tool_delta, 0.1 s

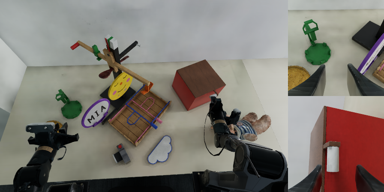R 358 738 374, 12 31 94, 14 94 -33, 40. L -308 625 208, -7 56 82, 100 1 7, 24. Camera 895, 2 88 48, 100 -2 0

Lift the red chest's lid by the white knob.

R501494514502500500501 L500500500500500500499
